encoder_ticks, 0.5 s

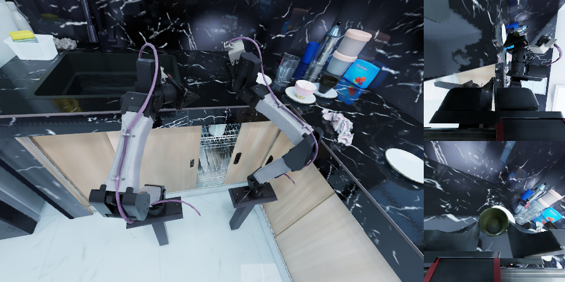R joints 28 71 82 -6 48 -32, 364 -191 95, 94 -34 5, -33 -82 47, 61. L joints -16 57 83 -44 33 -65, 211 46 67, 62 -74 -25, -4 -35 94, 0. Camera -331 150 416, 65 -24 -72, -22 -97 11
2371,2858,2980,1977,2597,1689,61,1870,2692,2997,1548,2427,1304,0

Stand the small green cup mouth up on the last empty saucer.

2243,2964,3163,1777,2586,1944,50,1763,2550,2790,1624,2290,1479,0
